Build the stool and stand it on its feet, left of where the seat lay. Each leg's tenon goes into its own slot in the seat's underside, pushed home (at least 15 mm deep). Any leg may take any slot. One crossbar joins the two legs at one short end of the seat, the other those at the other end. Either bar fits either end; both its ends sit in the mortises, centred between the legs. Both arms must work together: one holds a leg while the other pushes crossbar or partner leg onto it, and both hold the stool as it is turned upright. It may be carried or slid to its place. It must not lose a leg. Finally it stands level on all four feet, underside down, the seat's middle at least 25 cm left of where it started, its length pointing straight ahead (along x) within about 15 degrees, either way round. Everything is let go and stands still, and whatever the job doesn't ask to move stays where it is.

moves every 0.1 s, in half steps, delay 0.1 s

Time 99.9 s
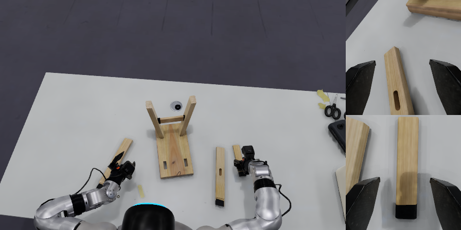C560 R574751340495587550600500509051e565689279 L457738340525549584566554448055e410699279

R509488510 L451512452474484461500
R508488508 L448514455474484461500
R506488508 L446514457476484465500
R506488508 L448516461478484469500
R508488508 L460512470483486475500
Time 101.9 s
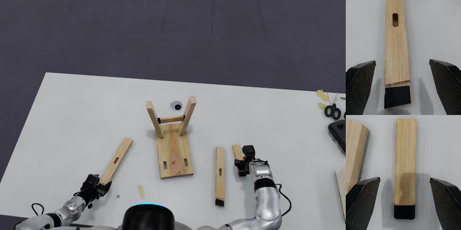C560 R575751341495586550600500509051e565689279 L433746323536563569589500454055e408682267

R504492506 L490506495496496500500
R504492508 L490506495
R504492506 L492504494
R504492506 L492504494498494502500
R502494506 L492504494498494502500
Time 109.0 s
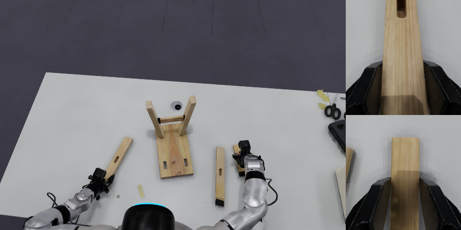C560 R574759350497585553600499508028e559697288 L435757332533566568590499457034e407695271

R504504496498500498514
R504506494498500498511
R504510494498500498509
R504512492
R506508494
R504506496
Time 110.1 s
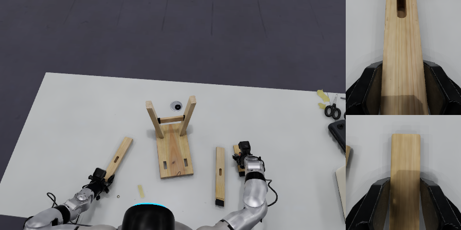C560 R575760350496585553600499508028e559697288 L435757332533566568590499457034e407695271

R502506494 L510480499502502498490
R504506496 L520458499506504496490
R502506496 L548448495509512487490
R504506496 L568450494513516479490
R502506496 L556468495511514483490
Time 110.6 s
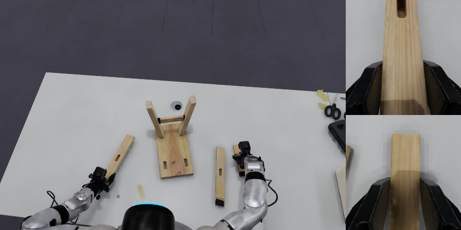C560 R575760350497585553600499508028e559697288 L439750332537562569589498454034e407692270

R498484494500498500490 L560472493513516483490
R491462490504496500490 L571476488515520481490
R488458493504496500490 L567480488513518481490
R472454491512488501490 L569478488515520481490
R461454484516480501490 L575476488515522479490
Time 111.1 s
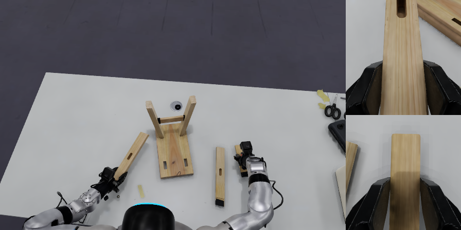C560 R575755348497584555599497510028e562693284 L451744331552549570583492444034e407695271

R467460484518482501490 L567480488513518481490
R453468482520476501490 L569478486513520481490
R447468477524474501490 L575472486517522481490
R457468480522478499490 L569476486515520483490
R451466481524474499490 L569474488515520481490
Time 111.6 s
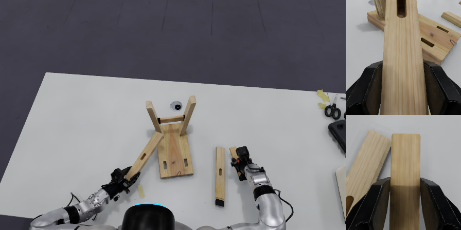C560 R567747343488576564597495524028e566687274 L465740330567534567573487433034e408702273

R449464477526472499490 L573474488517520479490
R461468476522476497490 L567476488515518481490
R453470476524474499490 L565476487515518483490
R452470470524472497490 L573474486517522481490
R462474472520476497490 L567476486515520481490
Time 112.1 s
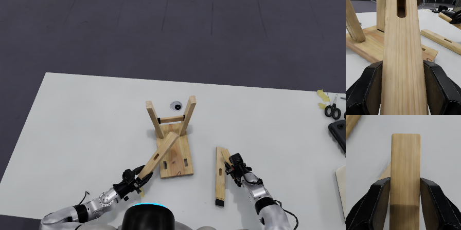C560 R558740338477565572591488540028e567683266 L479735329578517561563486424034e412710276

R454470470522474499490 L565478485515520483490
R448468463526470499490 L569476484515520481490
R442462455530466496490 L567476482515520481490e535546510
R435458453532462498490 L549482485511516487490e528536505
R432456458530464498490 L526488491508508494490
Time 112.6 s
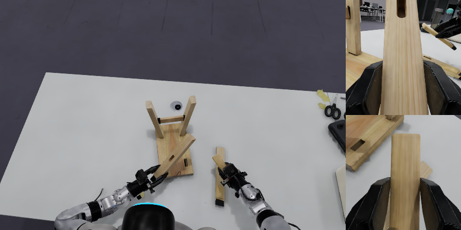C560 R548732331463551577580476555028e567678260 L492731327586500551551487415034e418719279

R428456462530466500490 L516492493504506498490
R444470473520476501490 L510496491
R445472477520478501490 L510496491
R443468479520480501490 L508494494
R443468479518480501490 L508496492
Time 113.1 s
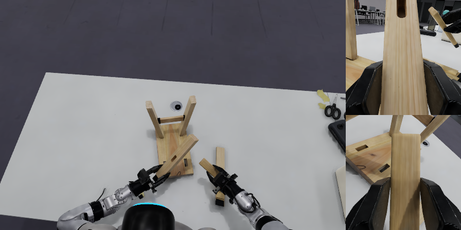C560 R535722326447536577567463564028e566676257 L494730327587498550549488414034e419721279

R441464479520480501490 L508494492
R435456479524478501490 L508494494
R437458481522478503490 L508494494
R437458479522478503490 L510494493
R435456479522476503490 L510494493
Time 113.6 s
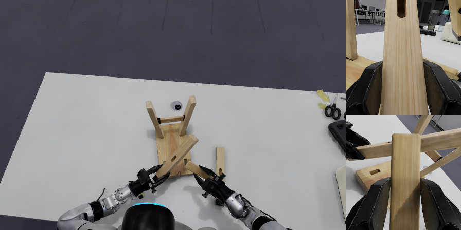C560 R522713323435523573557452566028e566675257 L494730327587498550549488414034e419721279

R439460479520478501490 L510494491
R437462485522480501490 L510494491
R431462490524482503490 L510494491
R437468491522486503490 L510494491
R438470499526490503490 L510494491
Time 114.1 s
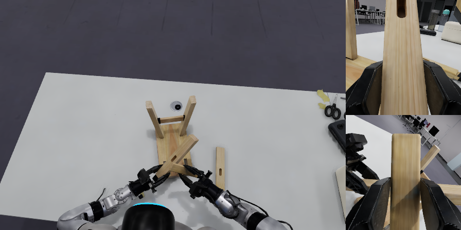C560 R508703320424509565548440564028e566677260 L494730327587498550549488414034e419721279

R434470505530494504490 L510494491
R440474507526494505490 L506494494
R442478509528496505490 L506496494
R443478511528498505490e493568560 L504498496
R442478509528496505490e487568559
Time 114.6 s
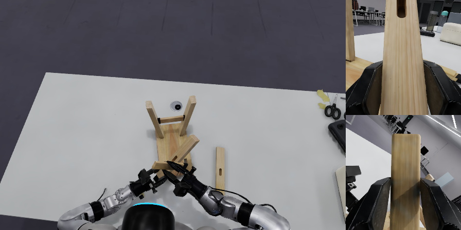C560 R494696321420493560547430554028e567686270 L494730326587497549548488413034e420721279

R455482512528500503490
R463488514528500501490
R467498512522500501490
R480504507512500499490
R492512502506500500490
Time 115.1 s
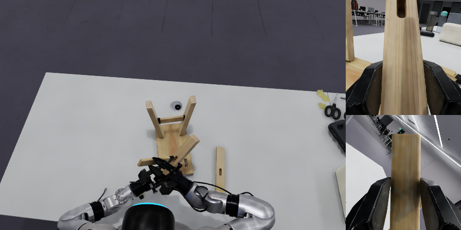C560 R484693322420480556548423541028e563698281 L495729326587497549548488413034e420721279

R500516502504500500490
R500518500
R500518498502496502490
R500514496
R500512494
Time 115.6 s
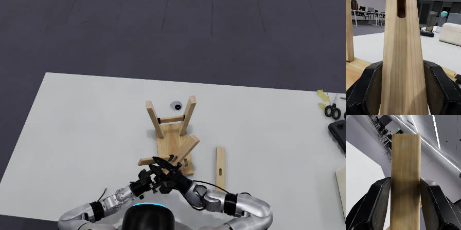C560 R485696324420479556547421538028e562700281 L495729326587497549548488413034e420721279

R502512494
R502510494
R500506494
R498502494
R498502494
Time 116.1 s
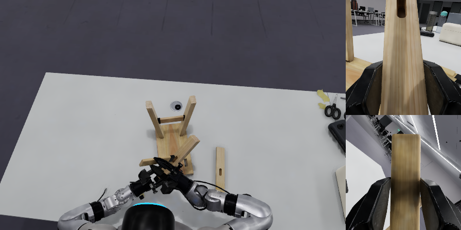C560 R485698324420479556547421538028e563701281 L495730326587497548548488413034e420721279

R498502494
R498502494
R498502494
R498502492
R498502492
R496500492
R496500492
R496500494
R496500494
R496500494
R496500494
R496500494
R496500494
R498500494
R498502494
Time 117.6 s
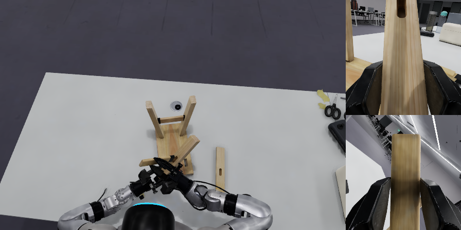C560 R485698324419479555548421539028e563701281 L495730326587497548548488413034e420721279

hold
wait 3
R506506502502500502490
R512510505
R517514509
R517512509502498502490
